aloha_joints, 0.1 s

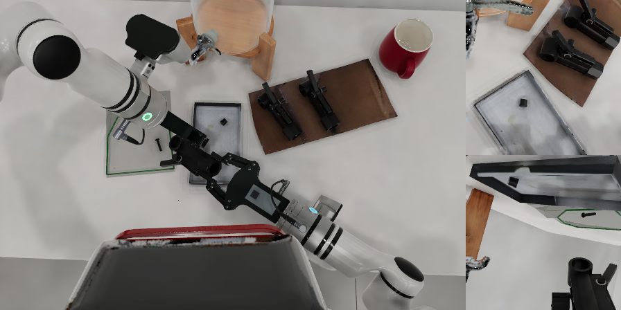R joints -15 123 -116 -59 135 56 -339, 283 16 146, 57 82 -4, -80 54 -24, 30. L joints -55 -90 131 76 -87 -64 -7, 335 37 132, -3 -44 -90, -60 -71 36, 2. Camera 105 -15 796, 29 0 -96, -1 -100 0
[-0.959, -1.576, 2.293, 1.319, -1.511, -1.123, -0.123, 0.04, -0.263, 2.141, -2.018, -1.029, 2.355, 0.982, -5.918, 0.48]

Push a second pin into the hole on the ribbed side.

[-0.937, -1.562, 2.301, 1.351, -1.501, -1.119, -0.135, 0.03, -0.262, 2.141, -2.016, -1.030, 2.356, 0.981, -5.916, 0.00]
